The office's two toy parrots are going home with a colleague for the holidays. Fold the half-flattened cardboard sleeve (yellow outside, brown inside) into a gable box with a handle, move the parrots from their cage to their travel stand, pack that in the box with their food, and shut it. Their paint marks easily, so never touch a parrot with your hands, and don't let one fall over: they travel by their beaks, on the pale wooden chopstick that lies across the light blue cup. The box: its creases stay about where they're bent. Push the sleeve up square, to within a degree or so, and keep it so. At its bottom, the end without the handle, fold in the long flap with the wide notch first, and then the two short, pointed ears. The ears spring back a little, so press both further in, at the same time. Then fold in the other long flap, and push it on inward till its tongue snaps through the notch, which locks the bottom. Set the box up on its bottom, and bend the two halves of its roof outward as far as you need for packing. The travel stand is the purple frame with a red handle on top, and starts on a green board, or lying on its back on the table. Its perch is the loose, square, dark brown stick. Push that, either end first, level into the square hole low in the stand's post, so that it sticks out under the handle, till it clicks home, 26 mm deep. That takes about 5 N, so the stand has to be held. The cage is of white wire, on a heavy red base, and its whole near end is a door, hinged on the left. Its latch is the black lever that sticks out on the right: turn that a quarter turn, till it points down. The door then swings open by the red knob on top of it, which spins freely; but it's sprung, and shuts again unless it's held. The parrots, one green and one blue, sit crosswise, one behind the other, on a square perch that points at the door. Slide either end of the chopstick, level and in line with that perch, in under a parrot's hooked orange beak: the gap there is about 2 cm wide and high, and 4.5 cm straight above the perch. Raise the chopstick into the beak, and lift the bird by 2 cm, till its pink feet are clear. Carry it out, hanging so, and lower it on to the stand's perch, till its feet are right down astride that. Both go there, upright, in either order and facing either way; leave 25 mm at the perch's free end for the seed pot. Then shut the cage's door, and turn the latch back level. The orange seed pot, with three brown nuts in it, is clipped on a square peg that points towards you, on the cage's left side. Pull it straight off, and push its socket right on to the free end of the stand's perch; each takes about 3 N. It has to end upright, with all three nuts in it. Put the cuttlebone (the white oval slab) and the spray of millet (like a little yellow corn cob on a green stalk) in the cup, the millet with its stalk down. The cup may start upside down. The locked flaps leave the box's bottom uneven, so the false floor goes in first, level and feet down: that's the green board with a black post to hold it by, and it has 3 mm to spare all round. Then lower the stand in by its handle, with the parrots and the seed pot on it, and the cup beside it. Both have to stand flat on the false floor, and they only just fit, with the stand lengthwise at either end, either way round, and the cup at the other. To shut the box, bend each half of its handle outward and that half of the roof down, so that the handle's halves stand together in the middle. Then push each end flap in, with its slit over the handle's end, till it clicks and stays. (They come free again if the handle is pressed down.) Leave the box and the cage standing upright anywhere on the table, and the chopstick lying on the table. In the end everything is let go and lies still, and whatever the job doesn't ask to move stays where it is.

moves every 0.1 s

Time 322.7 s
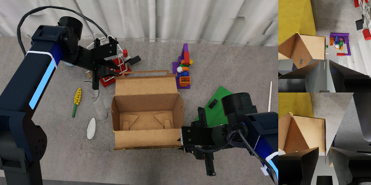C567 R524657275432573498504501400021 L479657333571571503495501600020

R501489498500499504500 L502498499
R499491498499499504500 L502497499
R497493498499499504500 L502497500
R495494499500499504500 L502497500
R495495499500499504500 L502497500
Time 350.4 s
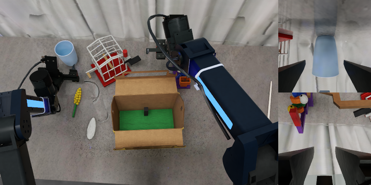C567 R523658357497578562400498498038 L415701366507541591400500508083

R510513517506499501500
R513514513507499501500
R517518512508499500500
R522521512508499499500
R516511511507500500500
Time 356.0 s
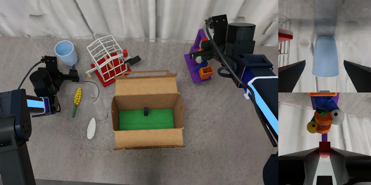C567 R552654358484567573402499479016 L415701366507541591400500508083

R514442490503486500490
R513442489503486500490
R512442488503485500490
R505444483502483500490
R498446478502480500490
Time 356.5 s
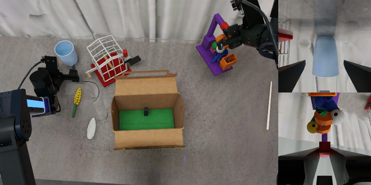C567 R560629353468566568410500457016 L415701366507541591400500508083

R484458473502478501490
R475469470501477501490
R479481479501485501490
R475483480502486502490
R470485478503485501490
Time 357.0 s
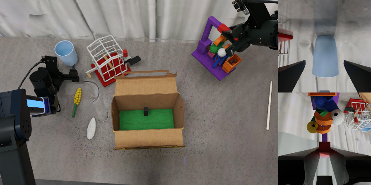C567 R553621343453567557423500437016 L415701366507541591400500508083

R471486478503485502490
R468487477503484502490
R466488476503483502490
R469488477503485502490
R467487476503485503490
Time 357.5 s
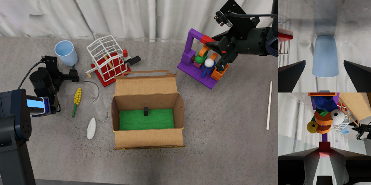C567 R540620334442567546438500422016 L415701366507541591400500508083

R464488473502483503490
R469488476502485503490
R468489475502485503490
R467489473502484503490
R469488475502485503490
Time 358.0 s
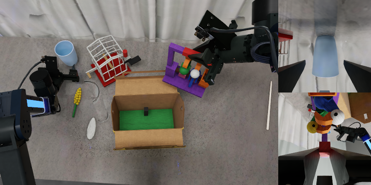C567 R529620326435568534454501411016 L415701366507541591400500508083

R467488473501484504490
R466488472502484504490
R470487475502485504490
R469487474501485504490
R467488472501484504490
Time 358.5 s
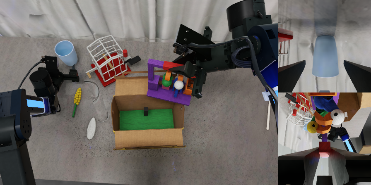C567 R515619315429568518476500403016 L415701366507541591400500508083

R470489474501486504490
R469489473500485505490
R468489472500484505490
R471490474500485504490
R474496478500488504490
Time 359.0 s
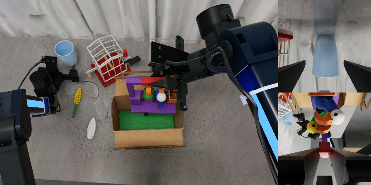C567 R502619305427568502497501400016 L415701366507541591400500508083

R476502481500490505490
R482510487500494504490
R486509492500496505490
R490505495501498505490
R493498496501499505490
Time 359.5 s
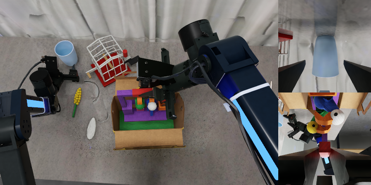C567 R497628302427568497503500400016 L415701366507541591400500508083

R493495495500499505490
R493496495500499504490
R493497494500499504490
R494497494500499504490
R494496495500499504490
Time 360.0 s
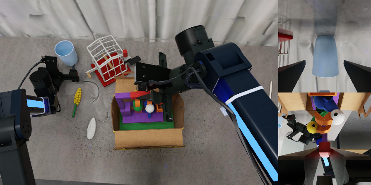C567 R496632302426567497503500400016 L415701366507541591400500508083

R494496496500499504490
R494496495500499504490
R495494495500499504490
R496491495500499504490
R496489496500499504490
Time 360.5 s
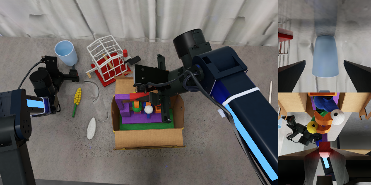C567 R495634302426567498503500400016 L415701366507541591400500508083

R496489495500499504490
R497489495500499504490
R496489495500498504490
R496489495500498503490
R496489495500499503490
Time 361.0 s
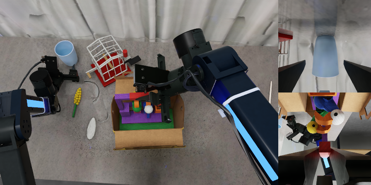C567 R495634302426567498503500400016 L415701366507541591400500508083

R497490495500499504490
R497490495500499503490
R497490495500499503490
R497489495500499503490
R497489495500499504490
R497489495500499503490
R497489495500499503490
R497489496500499503490
R497489496500499504490
R497489495500499503490
R497490495500499503490
R497490495500499503490
R497490495500499504490
R497490495499499503490
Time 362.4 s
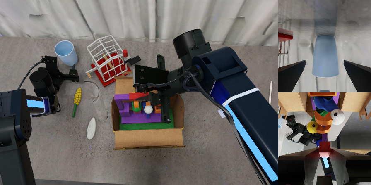C567 R495634302426567498503501400016 L415701366507541591400500508083

R497489496499499503490
R497489496500499504490
R497491495500499504490
R497491495500499503490
R497489496500499504490
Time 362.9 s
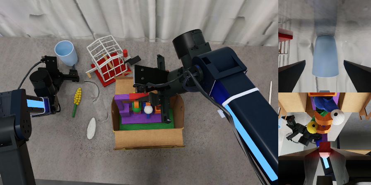C567 R495634302426567498503500400016 L415701366507541591400500508083

R497488496500499504490
R497488496500499504490
R495496494500499504490
R493503492500499504490
R492507491500499503490
R492507492500499503490
R493511495501499504490
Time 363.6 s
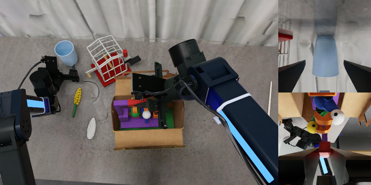C567 R493641300426567497504500400016 L415701366507541591400500508083

R494516497501499504490
R495518498500499504490
R494519499500499504490
R494520498500499504490
R493519498500499504490
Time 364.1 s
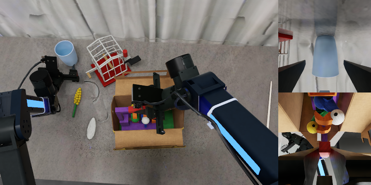C567 R493654300426567497504500400016 L415701366507541591400500508083

R493519498501499504490
R493520498501499504490
R493515499500499503490
R492510500500499503490
R492507499500499503490
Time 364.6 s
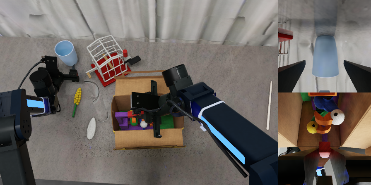C567 R491666300426567497504500400016 L415701366507541591400500508083

R492507498500499503490
R492506498500499503490
R492506498500499503490
R493505499500499503490
R494504499500499503490
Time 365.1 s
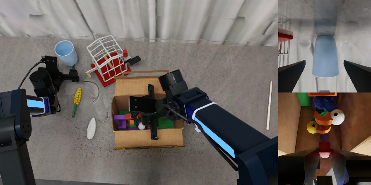C567 R490672299426567497504500400016 L415701366507541591400500508083

R495499499500499503490
R496498499500499503490
R497498499500499503490
R497499499499499503490
R498499499499499503490
